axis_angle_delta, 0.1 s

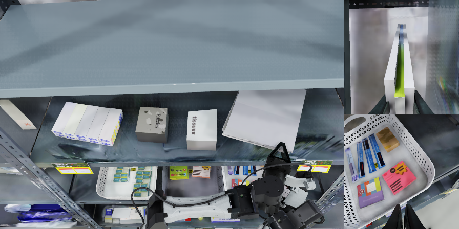R 146 -288 205, 74 -13 -66, -37 -90 -25, 6. L 201 -239 469, 94 -33 5, 5 -3 -100, 20. Camera -254 1 1240, 60 10 -79, 6 -99 -8

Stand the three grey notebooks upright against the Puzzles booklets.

right position: 0.7 1.2 2.5; rotation: -0.01 -0.52 0.85 5.9; gripper: 0.5
left position: 0.5 3.1 3.2; rotation: -0.88 -0.10 0.46 4.9; gripper: 0.0
